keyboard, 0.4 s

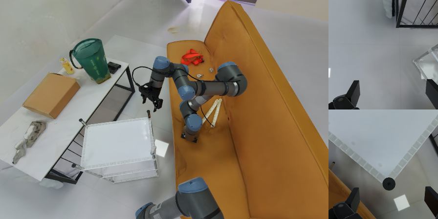R -94 805 507, -27 91 -31, -75 0 66, 88. L -404 825 -133, -43 89 17, 35 -1 94, 88. Camera 1231, 0 85 52, 100 0 0

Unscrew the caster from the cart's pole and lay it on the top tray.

R> d1 r1 s3 q1
